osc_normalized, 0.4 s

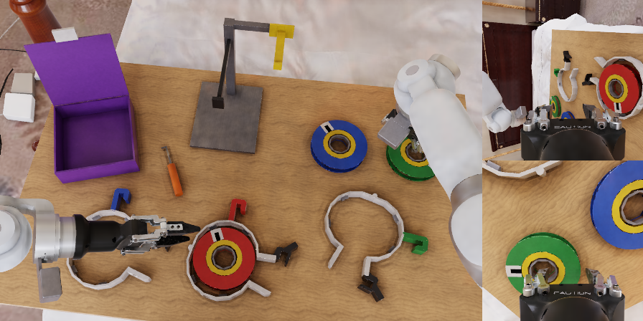R 724 -304 118, 22 -15 -96, 57 82 0, 64. L 380 97 285, 31 -85 -43, -11 41 -90, 53. Camera 151 -32 1072, 44 7 -90, 17 -99 0

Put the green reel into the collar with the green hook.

[-0.005, 0.004, -0.043, 0.003, 0.007, -0.002, 0.53, 0.000, 0.000, 0.000, 0.000, 0.000, 0.000, -0.08]
